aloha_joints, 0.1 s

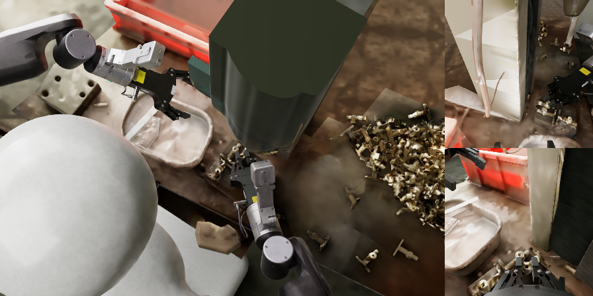R joints 1 69 -50 -127 50 0 -10, 335 -78 62, 63 67 -39, 70 -71 -9, 14. L joints -24 66 35 -122 -47 34 -33, 362 83 150, 29 -77 -57, -94 -35 -1, 68. Camera 84 -183 1167, 21 14 -97, 54 -84 0
[-0.412, 1.154, 0.613, -2.133, -0.827, 0.587, -0.572, 0.98, 0.022, 1.211, -0.872, -2.209, 0.867, -0.004, -0.180, 0.20]

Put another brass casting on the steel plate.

[-0.412, 1.154, 0.613, -2.133, -0.827, 0.587, -0.572, 0.99, 0.020, 1.233, -0.865, -2.221, 0.889, -0.004, -0.179, 0.40]
